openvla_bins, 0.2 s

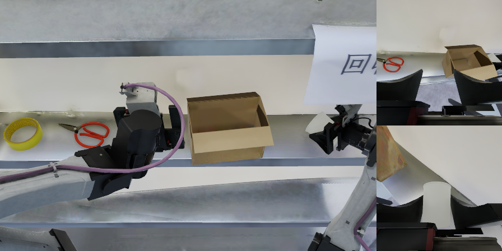R 369 8 1045, -61 -40 69, 75 -58 32, 67. L -66 -2 868, 17 -56 81, 98 -2 -21, 87. Camera 850, -2 -63 -77

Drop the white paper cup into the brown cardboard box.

128 128 126 128 128 128 77 128 128 128 128 128 128 255
